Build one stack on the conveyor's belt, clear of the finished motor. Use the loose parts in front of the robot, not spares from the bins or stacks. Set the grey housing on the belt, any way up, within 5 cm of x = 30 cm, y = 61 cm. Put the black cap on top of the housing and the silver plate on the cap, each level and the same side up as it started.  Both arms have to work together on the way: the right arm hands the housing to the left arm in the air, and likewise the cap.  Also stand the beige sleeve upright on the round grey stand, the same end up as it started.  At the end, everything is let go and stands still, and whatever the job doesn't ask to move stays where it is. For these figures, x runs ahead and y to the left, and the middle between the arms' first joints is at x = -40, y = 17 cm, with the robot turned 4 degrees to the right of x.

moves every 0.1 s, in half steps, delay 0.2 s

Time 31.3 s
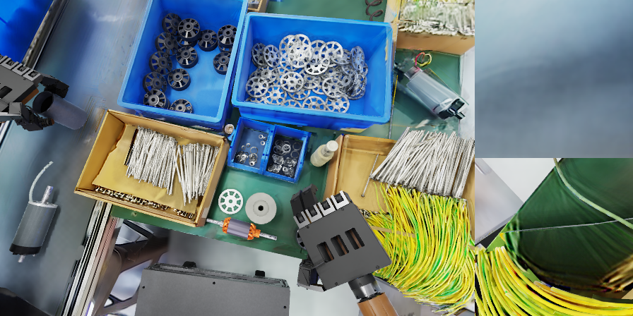C576 R538661239527596494481499402113e618625157 L348657324491598485478513597047e334631211

R535494508510492478500e511492496
R528494504508494482500e511494496
R521496504506498487500e506496499
R510498501503498494500e504498500
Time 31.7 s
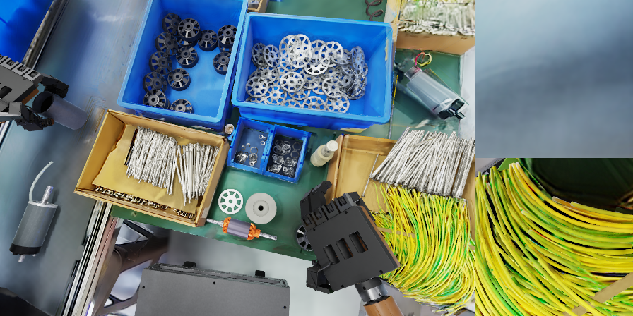C576 R547660241545589504487511401113e621624156 L348657324491598485478513597047e334631211

Re502500499
hold
hold
hold
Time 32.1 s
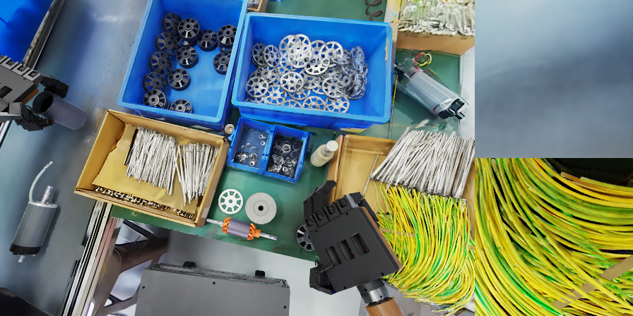C576 R549659241549587506489513401113e622623156 L348657324491598485478513597047e334631211

hold
R491500493500500500488 L502504499501500502500
R482502485500500500488 L505506497500500504500
R477502481 L509508495501500506500
R482502485 L507504496
R485506486 L503508498500500504500
